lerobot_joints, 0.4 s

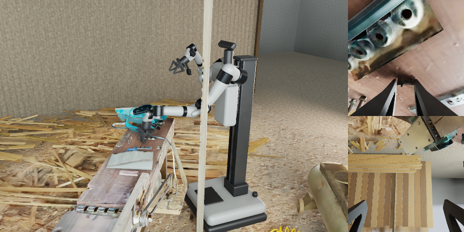R joints 40 70 119 -142 15 -69 -81, 282 -252 372, 80 0 -60, -1 100 -2, 89. L joints -21 -16 6 -74 -113 -64 -77, 585 63 14, 23 1 -97, -41 91 -9, 22. Camera 982 1775 818, -31 -89 -34, -94 33 0
{"right_j1.pos": 40.2, "right_j2.pos": 70.3, "right_j3.pos": 118.9, "right_j4.pos": -142.0, "right_j5.pos": 15.1, "right_j6.pos": -69.4, "right_j7.pos": -80.6, "right_grip.pos": 99, "left_j1.pos": -20.8, "left_j2.pos": -15.8, "left_j3.pos": 5.8, "left_j4.pos": -74.0, "left_j5.pos": -112.5, "left_j6.pos": -64.5, "left_j7.pos": -76.6, "left_grip.pos": 24}

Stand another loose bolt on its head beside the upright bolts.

{"right_j1.pos": 40.2, "right_j2.pos": 70.3, "right_j3.pos": 118.9, "right_j4.pos": -142.0, "right_j5.pos": 15.1, "right_j6.pos": -69.4, "right_j7.pos": -80.6, "right_grip.pos": 99, "left_j1.pos": -20.2, "left_j2.pos": -17.5, "left_j3.pos": 7.6, "left_j4.pos": -77.2, "left_j5.pos": -109.9, "left_j6.pos": -67.0, "left_j7.pos": -81.9, "left_grip.pos": 19}
